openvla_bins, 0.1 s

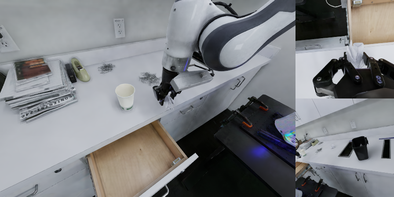R 81 11 508, -4 72 69, -90 28 -35, 48. Camera 448, 6 -71 -70

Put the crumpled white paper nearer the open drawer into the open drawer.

125 134 122 128 127 128 23
